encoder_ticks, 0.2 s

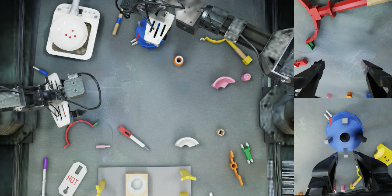R joints -32 31 -21 1 78 -10, 257 -40 89, 0 1 -100, 93 -37 0, 34. L joints 12 -25 62 -8 25 -4, 40 215 61, 2 -46 -89, 93 33 -15, 61. Camera 0 7 849, 7 0 -100, 0 -100 0
1682,2406,1811,2058,2931,1939,34,2185,1759,2754,1960,2335,2000,61

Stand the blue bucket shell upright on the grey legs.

1682,2408,1812,2059,2932,1938,32,2185,1759,2754,1960,2335,2000,61
